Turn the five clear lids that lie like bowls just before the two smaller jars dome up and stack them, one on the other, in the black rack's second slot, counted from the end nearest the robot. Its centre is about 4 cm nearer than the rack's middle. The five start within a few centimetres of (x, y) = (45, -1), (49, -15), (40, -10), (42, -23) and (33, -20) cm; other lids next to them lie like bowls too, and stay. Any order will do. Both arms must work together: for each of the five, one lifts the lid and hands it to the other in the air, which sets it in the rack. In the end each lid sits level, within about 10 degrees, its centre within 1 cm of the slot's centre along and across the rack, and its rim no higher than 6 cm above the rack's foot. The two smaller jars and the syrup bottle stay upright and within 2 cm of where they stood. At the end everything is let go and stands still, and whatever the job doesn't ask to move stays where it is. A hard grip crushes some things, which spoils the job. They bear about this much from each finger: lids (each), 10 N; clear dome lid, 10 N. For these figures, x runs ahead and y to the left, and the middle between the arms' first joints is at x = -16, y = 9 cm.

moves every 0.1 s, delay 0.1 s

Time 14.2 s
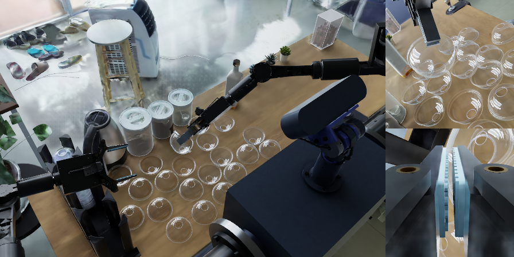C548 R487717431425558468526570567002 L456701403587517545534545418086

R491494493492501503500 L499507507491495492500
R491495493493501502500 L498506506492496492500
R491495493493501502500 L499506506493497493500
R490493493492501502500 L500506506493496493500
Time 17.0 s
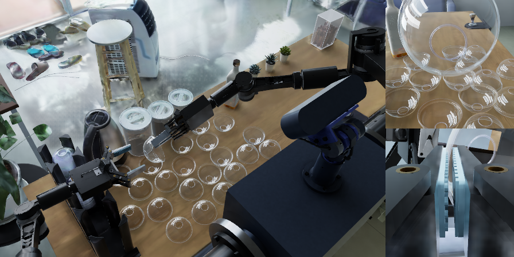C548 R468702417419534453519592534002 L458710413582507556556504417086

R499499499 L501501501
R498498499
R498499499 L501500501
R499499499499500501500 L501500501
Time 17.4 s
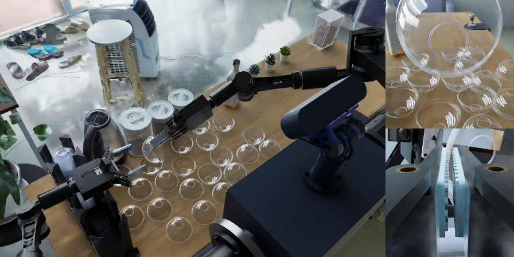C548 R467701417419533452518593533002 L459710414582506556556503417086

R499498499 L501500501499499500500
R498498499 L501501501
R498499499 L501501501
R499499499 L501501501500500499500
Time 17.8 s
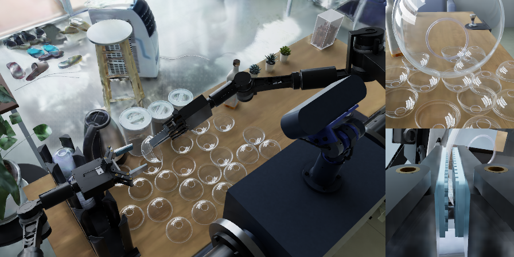C548 R467701417418533452518593533002 L459710414582507557557502418086

R499499499499500500500
hold
hold
hold
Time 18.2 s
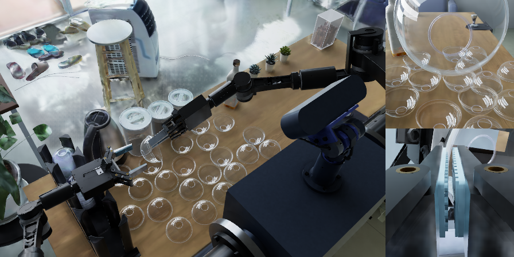C548 R466700417418532452518593532002 L459710415582506557557501418086

hold
L502500502
L504500503
L505500503
L504500503
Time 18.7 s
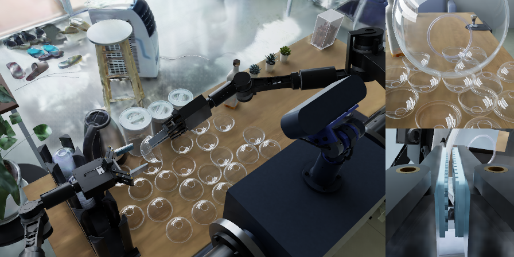C548 R466700417418532452518593532002 L460710415582506557557501418086

L503500503
L503500502
L504500502
L503500502
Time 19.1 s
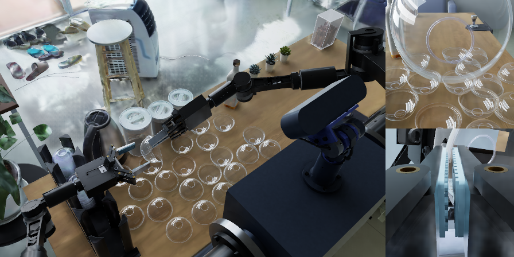C548 R466700417418532452518593532002 L462710416582506557557501418086

L502500502
L502500502
L502500501
L502500501
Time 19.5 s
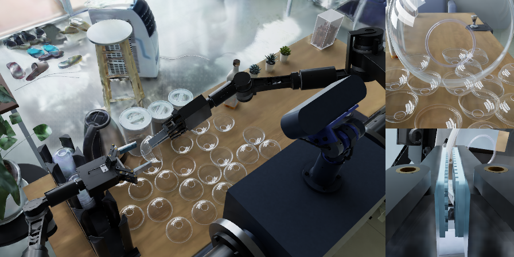C548 R466700417418532452518593532002 L462710417582506557557501418086

L502500502
L502500502
L502500501
L502500501
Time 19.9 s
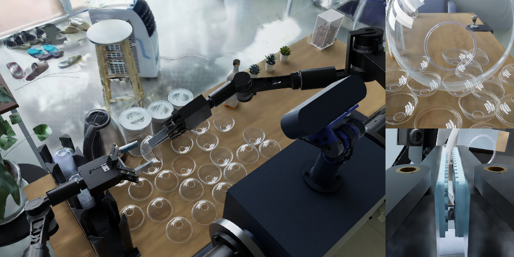C548 R466700417418532452518593532002 L463710417582506557557501418086

L502500501
L502500501
L502500502
L502500502
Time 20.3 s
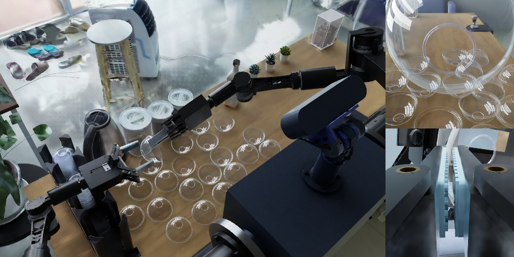C548 R466700417418532452518593532002 L464710418582506557557501418086

hold
hold
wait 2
L500500500500500500488
L500500500500500500488
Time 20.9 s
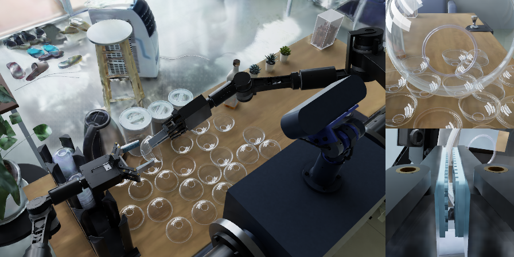C548 R466700417418532452518593532002 L464710418582506557557501418084

L500500500500500500491
hold
hold
hold
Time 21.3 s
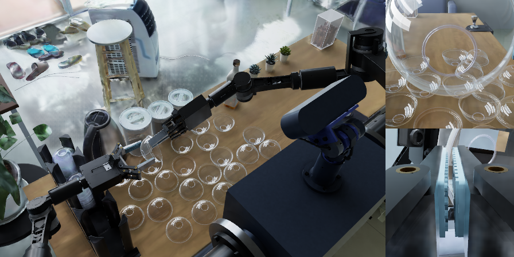C548 R466700417418532452518593532002 L464710418582506557557501418074

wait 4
R500500500500500500540
R501500501500500500540
R506497503501500500540 L495500497
R509494506501500500540 L490498495500500501500
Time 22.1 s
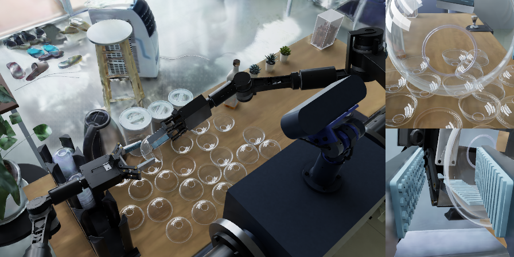C548 R467700417418532452518593532043 L464710418582506557557501418074

R509494507501500500540 L489498495
R509499509502500500529 L489498494501500504500
R509503510504499500513 L489498494501501506500
R509504511504499499500 L488498494501501506500
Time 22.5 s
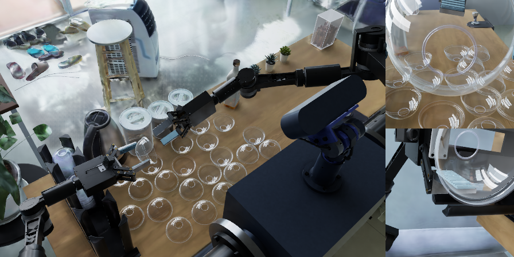C548 R471700420419534453518592535083 L460709416582510557557504418074

R508503510504500500500 L490498495501500505500
R507505510505500500500 L490498494501500508500
R507507510507499500500 L489498494501501510500
R506508510508499500500 L488498494502502511500
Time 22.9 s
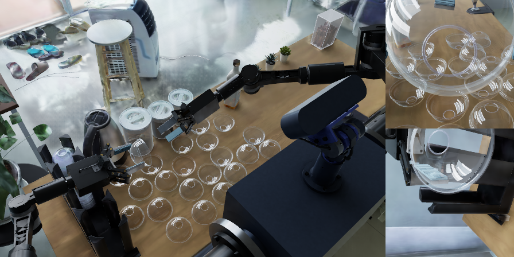C548 R474702424419538455518589542083 L455709413581518556555512417074

R506508510508499499500 L489499494502502513500
R505509509509499499500 L488499494502502514500
R505509509511499500500 L488498494502503514500
R505509509512498500500 L489498494502504514500
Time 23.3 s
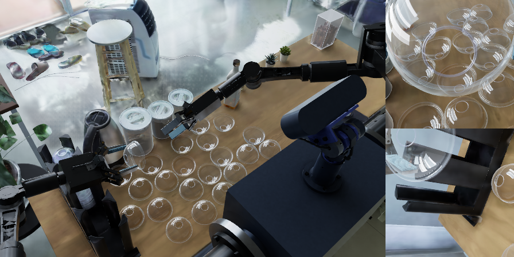C548 R477706428420545460518581556083 L450708410577534553547526416074

R504510510512498499500 L489498494502504515500
R504510509511498499500 L489499493502504515500
R504510508511497499500 L489499494502505514500
R504510508512497498500 L489499494501505514500
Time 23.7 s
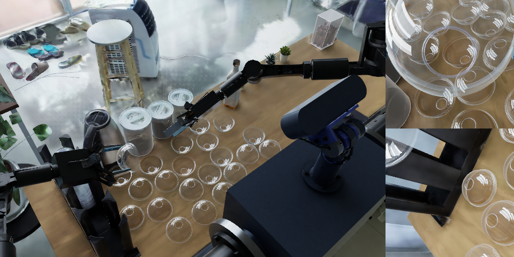C548 R478710432422552465517571568083 L446708408573547550536536414074

R503510508512497498500 L490498493501506514500
R503510508512496499500 L489498493501506513500
R503511508512496499500 L489499494501506513500
R504511508511497498500 L490499494501506514500
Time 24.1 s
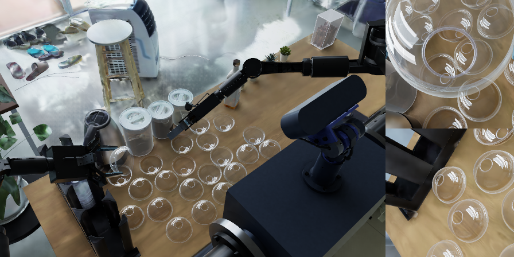C548 R480715435425560471515558580083 L441707405566560545521543412074

R503510508511496498500 L490499493501507514500
R503511508512496498500 L490499493501508513500
R503511507511496497500 L490500493500508512500
R503511507511496497500 L489500493500507513500
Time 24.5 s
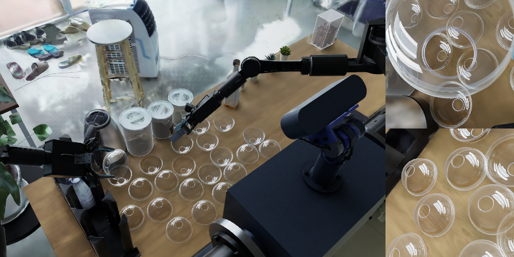C548 R481719439429567477512543589083 L437707402558572539502546411074

R503511507511495497500 L489499493500508513500
R503511507511495497500 L490500493499508512500
R502511507511495497500 L490500493498508512500
R502511507511495497500 L490500493499509512500
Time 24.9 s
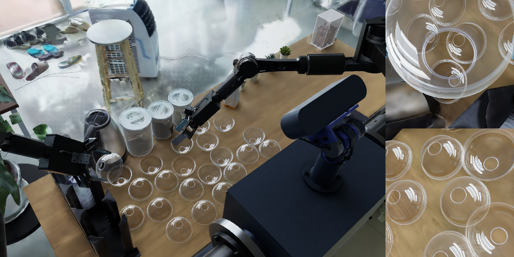C548 R482724441434573484507528596083 L433707399548582532484544412074

R503511507510495497500 L490501493499509512500
R503511507510495497500 L490501492498509512500
R503511507510495496500 L490501492498510511500
R503511506510494496500 L491501493498510511500
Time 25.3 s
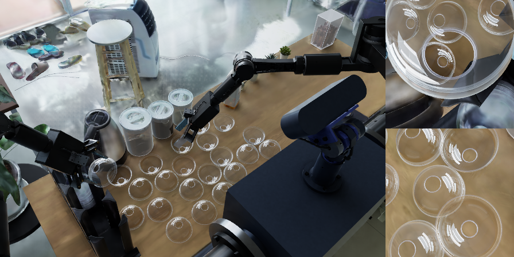C548 R484730445439579491500511599083 L428708396535591523462536415074

R502512506510494496500 L491502493497509511500
R502512506510494496500 L492502493497510511500
R502511506510494496500 L493502494496510510500
R503511506509494495500 L493502495496510510500
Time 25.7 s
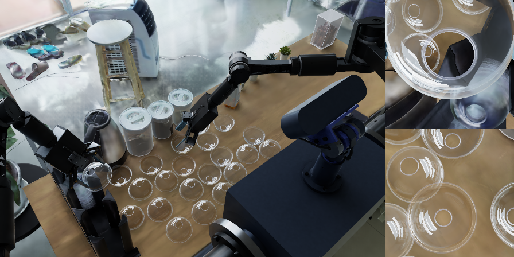C548 R485734447444583497492498600083 L425708393525596515447526420074

R503510506509494495500 L493502495496510510500
R502509505509494495500 L494502495496511510500
R502509504510493494500 L495502495495511510500
R502509504511493494500 L495502495495510509500
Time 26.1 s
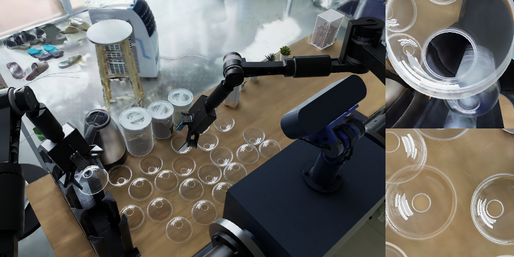C548 R486738449451587504482486597083 L423709391512599506432512428074

R501507503509494495500 L496501496496508507500
R502507503508493494500 L496501497497507506500
R502507503509492493500 L496502497497507505500
R501505502508493494500 L497502497497505504500
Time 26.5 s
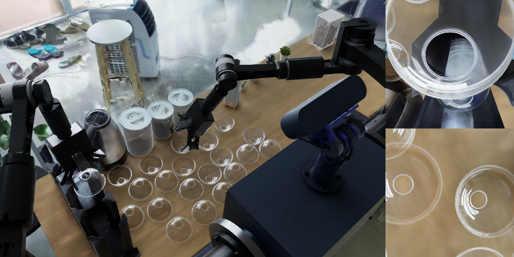C548 R487742451458590511470475592083 L421710389503600500423502436074

R501504502508493494500 L497502497497504504500
R502505502509493493500 L497502497498504503500
R501504501508494494500 L498501498499503502500
R501504501507493494500 L498501498
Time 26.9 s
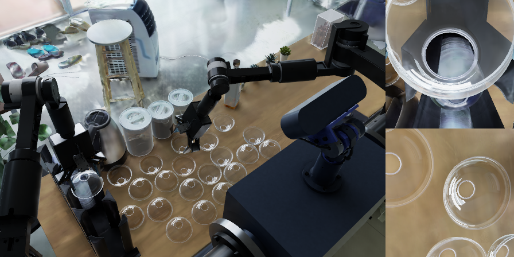C548 R487743452465592518459468585083 L420711388498600497420497440074

R501504502506493493500 L498501498
R501503501506494494500 L498501498
R501502500505496495500 L498501498
R501502500503497497500 L498502498
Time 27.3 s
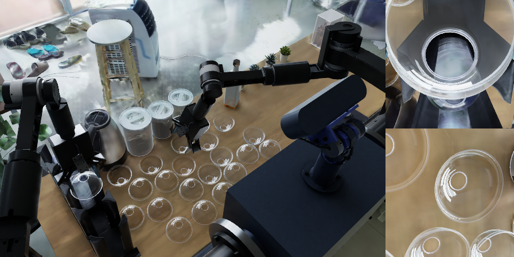C548 R488745453472593523449465578083 L419711388498600497420496440074

R500502501502498498500 L498502499
R501503501 L499501499
R501503500501498498500 L499501498
R501502501502498498500 L498501498
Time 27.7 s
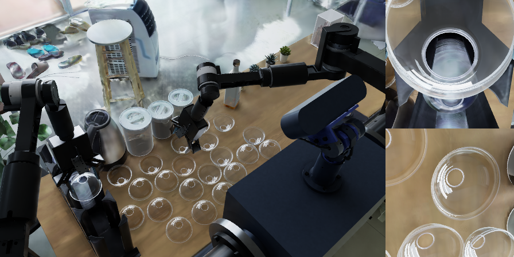C548 R488745453473593525446464576083 L419712387498600497420496440074

R501502501 L498501499
R501502501501499498500 L499501499
R501502501501498498500 L499501498
R500502500502498499500 L498501498
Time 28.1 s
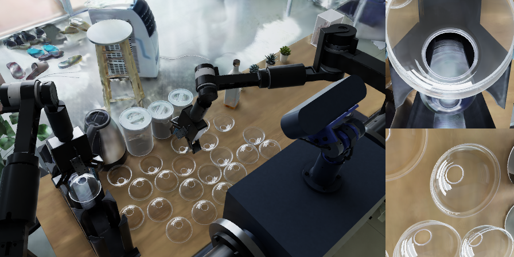C548 R488746454475593526443464574083 L418712386498600496420496440074

R501503501502499498500 L498501499
R501503500501499498500 L499501499
R501502500501498499500 L499501499
hold
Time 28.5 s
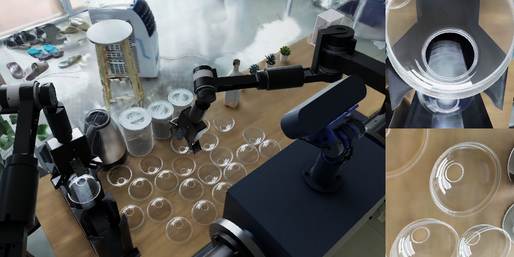C548 R489747454476593528441464572083 L418712386498600496420496440074

hold
hold
hold
R503502502500500500460 L499506501501501500500
R505504503500500500460 L498511502502503500500
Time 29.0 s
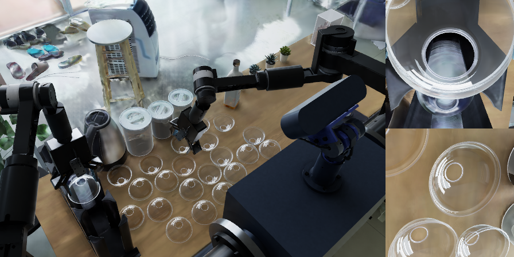C548 R489747454476593528440464572074 L417713386498600497419497441074

R507506504500500500460 L499514501502503500500
R507506503500500500466 L500514500
R507506504500501500486 L500514500
R506506504 L499514500501501501500
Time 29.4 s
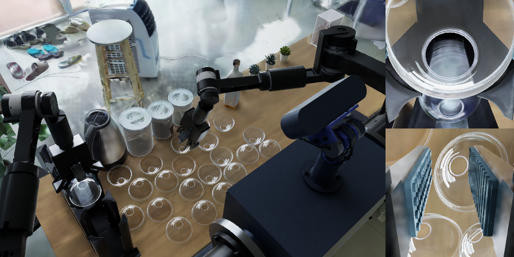C548 R492750455477593528441464572019 L417719386498600499418498443074

R506506504 L499514500
R506506504 L499514499
R506506504 L500514499
R505507504 L500514500
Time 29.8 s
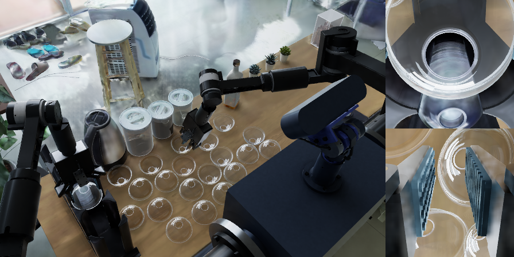C548 R494753457477593528441464572019 L417726386497600500417497444074

R504507504 L500514500
R504508503 L500514500
R504508503 L500514500
R504508504 L500514499
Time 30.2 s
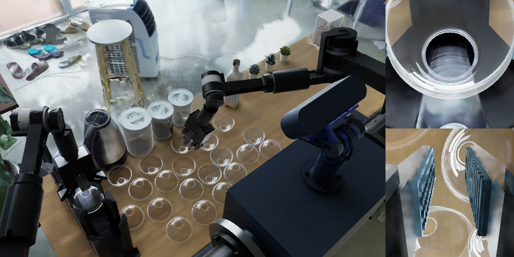C548 R496755458477593528441464572019 L417731386497600500417497444074

R503508504 L500514499
R502507503 L500513500
R502507502 L500514500
R501507503 L500514500
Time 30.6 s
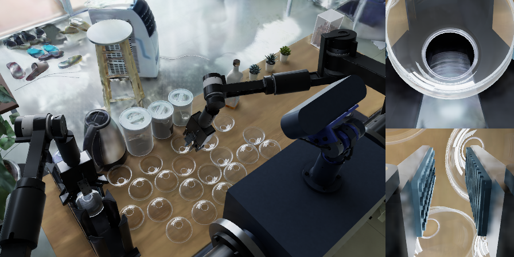C548 R497758459477593528441464572019 L417737386497600500417497444074

R501507503 L500514500
R500506502 L500514500
R500506501 L500514499
R500506502 L500514499
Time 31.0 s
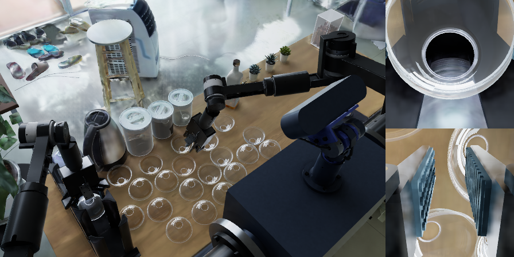C548 R497761460477593528441464572019 L417743386497600500417497444074

R500505502 L500514500
R500505502 L500514500
R500505502 L500514500
R499504501 L500514500
